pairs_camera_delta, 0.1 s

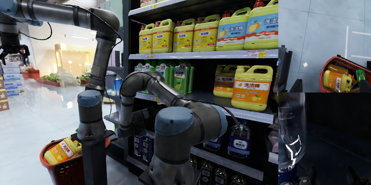R 239 106 1075, 96 -27 1, -7 -20 98, 52. L -713 -165 800, -24 85 47, 53 -29 80, 88. Camera 538, 0 -98 -21

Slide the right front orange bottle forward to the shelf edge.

R: position x=+1 y=-2 z=+12 rotation rx=+0.1 ry=-5.2 rz=-1.7 grip=+1 | L: position x=+0 y=+0 z=+0 rotation rx=+0.0 ry=-0.1 rz=+0.0
